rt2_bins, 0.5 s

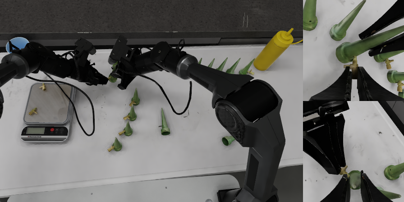R 418 35 93, 28 64 -72, 93 -36 4, 14. L 404 77 72, 8 -71 -70, -72 -53 45, 7. Camera 2 5 718, 44 -11 -89, -8 -99 9

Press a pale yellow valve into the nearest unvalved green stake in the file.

0 128 128 128 128 128 128 255 132 128 126 128 128 128 255
